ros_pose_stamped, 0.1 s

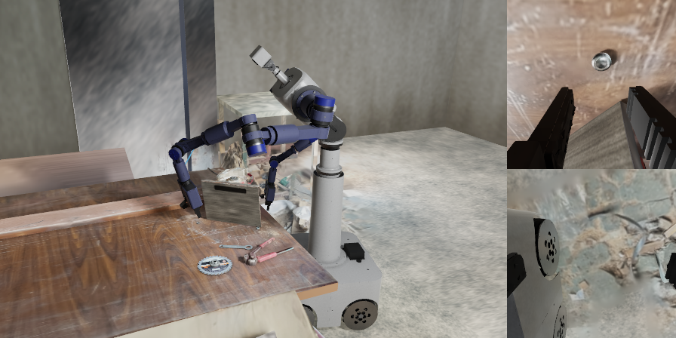R 228 -421 -327, 14 1 -99, -3 -100 -1, 82. L 651 426 49, -27 -7 -96, 28 -96 -1, 29. Base. Camera 622 2143 867, -11 -93 -34, -99 12 0
right_pose: {position: {x: 0.2276, y: -0.4207, z: -0.3274}, orientation: {x: -0.997, y: 0.016, z: -0.072, w: 0.006}}
right_gripper: {position: 0.0820}
left_pose: {position: {x: 0.6513, y: 0.4259, z: 0.0487}, orientation: {x: 0.980, y: 0.139, z: -0.140, w: 0.016}}
left_gripper: {position: 0.0294}
base: {forward: 0.0000, left: 0.0000, turn_left: 0.000}

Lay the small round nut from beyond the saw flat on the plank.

right_pose: {position: {x: 0.2277, y: -0.4206, z: -0.3274}, orientation: {x: -0.997, y: 0.016, z: -0.072, w: 0.006}}
left_pose: {position: {x: 0.6513, y: 0.4251, z: 0.0420}, orientation: {x: 0.980, y: 0.140, z: -0.139, w: 0.018}}
left_gripper: {position: 0.0298}
